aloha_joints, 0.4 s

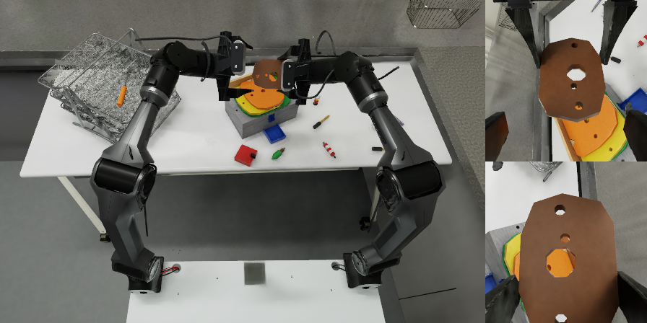R joints 16 100 -100 32 50 -98, 446 -80 313, 55 57 -61, 75 -2 66, 76. L joints -18 106 -111 -44 59 103, 426 16 348, 41 -75 -53, -76 5 -65, 97. Camera -141 47 895, 49 -2 -87, -3 -100 1
[-0.306, 1.856, -1.933, -0.777, 1.022, 1.790, 0.97, 0.280, 1.741, -1.741, 0.564, 0.879, -1.706, 0.76]

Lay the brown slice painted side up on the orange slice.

[-0.311, 1.864, -1.926, -0.780, 1.008, 1.798, 0.99, 0.283, 1.761, -1.756, 0.584, 0.879, -1.705, 0.65]
